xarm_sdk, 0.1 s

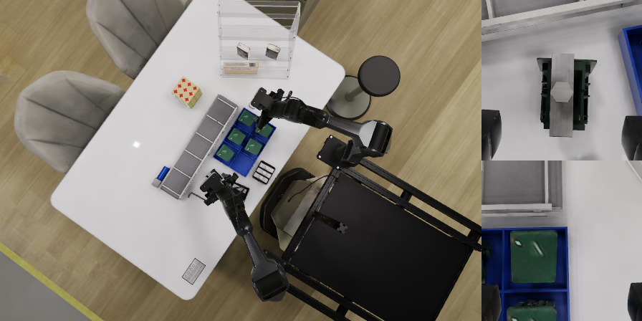R 400 -219 189, 48 1 -88, 3 -100 1, 70. L 386 112 113, 47 -9 -88, -22 -97 -2, 66. Camera 326 31 1187, 3 -4 -100, -83 -56 0
right.set_servo_cartesian([400.3, -219.4, 189.3, 179.7, -28.6, 2.1])
right.set_gripper_position(665)
left.set_servo_cartesian([386.1, 112.4, 112.7, -178.5, -28.4, -13.6])
left.set_gripper_position(630)

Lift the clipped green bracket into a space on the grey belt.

right.set_servo_cartesian([400.4, -219.2, 189.0, 179.7, -28.6, 1.9])
right.set_gripper_position(667)
left.set_servo_cartesian([403.8, 110.2, 87.9, -178.3, -28.9, -14.1])
left.set_gripper_position(641)
